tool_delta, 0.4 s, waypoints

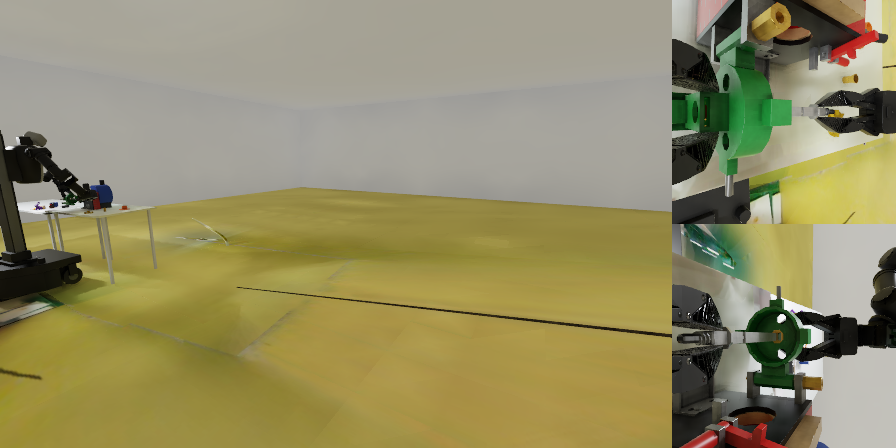R -2641 444 3233, -87 25 42, 44 0 90, 14. L -2801 437 3311, 63 71 -32, -44 0 -90, 38. Camera 562, 0 21 98, 100 0 0

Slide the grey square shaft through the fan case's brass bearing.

R506500507500500500486 L500500500500500500462
